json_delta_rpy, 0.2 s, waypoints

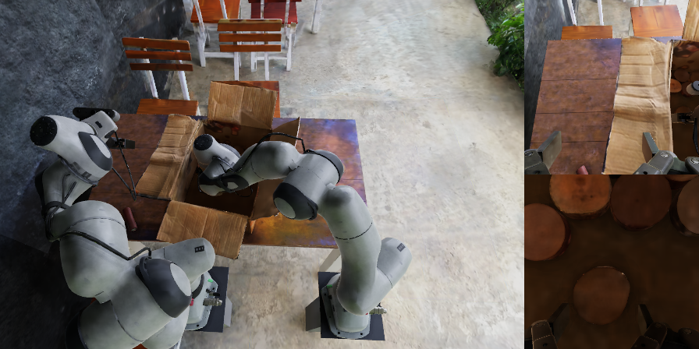R 450 255 27, 10 0 -99, -2 -100 0, 75. L 379 526 389, 49 -1 -87, -2 -100 0, 87. Camera -188 20 1242, 49 2 -87, 5 -100 0

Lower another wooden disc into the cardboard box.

{"right": {"position": {"x": -42.3, "y": -5.8, "z": 12.6}, "rotation": {"roll": -0.1, "pitch": 0.1, "yaw": 0.2}, "grip": 0.87}, "left": {"position": {"x": 0.1, "y": -0.1, "z": 0.0}}}
